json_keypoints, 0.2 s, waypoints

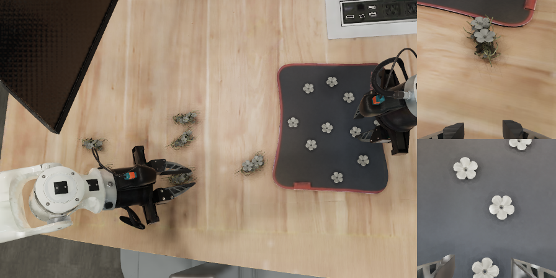R 324 -372 66, -2 43 -90, 100 5 0, 33. L 235 -26 58, 17 -75 -63, -97 -23 1, 23. Camera 120 -205 842, 24 16 -96, -1 -99 -17
{"right": {"points": [325.4, -423.4, 174.3, 297.2, -373.3, 65.8, 349.9, -370.9, 66.0]}, "left": {"points": [215.2, 64.4, 133.9, 214.6, -31.0, 58.0, 256.3, -21.2, 57.5]}}

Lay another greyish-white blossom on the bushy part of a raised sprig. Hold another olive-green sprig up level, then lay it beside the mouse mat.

{"right": {"points": [328.2, -456.0, 162.0, 302.2, -404.5, 53.5, 355.8, -404.9, 53.7]}, "left": {"points": [224.9, 98.0, 137.3, 219.9, 3.4, 60.7, 262.3, 11.0, 60.6]}}
